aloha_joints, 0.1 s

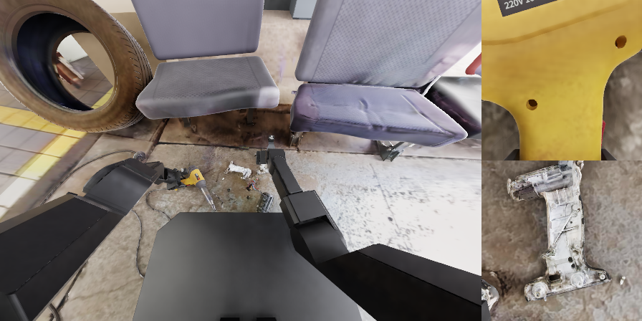R joints -16 -3 13 -66 -3 -15 56, 591 -125 144, 43 -1 -90, -3 -100 0, 86. L joints 39 -20 -39 2 -46 -43 36, 502 344 26, 11 -41 -90, -96 -28 1, 43. Torso joints 327. Base. Camera 217 23 766, 51 -1 -86, 0 -100 1
[0.679, -0.344, -0.673, 0.032, -0.798, -0.756, 0.628, 0.43, -0.274, -0.055, 0.224, -1.155, -0.045, -0.257, 0.980, 0.86, 0.327, 0.000, 0.000, 0.000]

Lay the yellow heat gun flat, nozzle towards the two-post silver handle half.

[0.634, -0.377, -0.712, 0.171, -0.566, -0.816, 0.495, 0.20, -0.274, -0.055, 0.224, -1.155, -0.045, -0.257, 0.980, 0.86, 0.327, 0.000, 0.000, -0.001]
